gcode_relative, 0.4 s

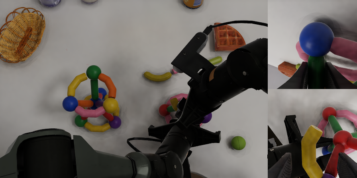R 201 -102 174, 0 28 -96, 78 -60 -18, 49. L 204 -127 47, 62 -39 -68, 17 91 -37, 17. Camera -2 4 805, 36 1 -93, 2 -100 -1

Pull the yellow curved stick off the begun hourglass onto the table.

T1 G91 G1 X0.2 Y2.7 Z-9.9 A0.0 B0.0 C0.0 S50.4
T2 G91 G1 X0.0 Y0.0 Z0.0 A0.0 B0.0 C0.0 S4.3
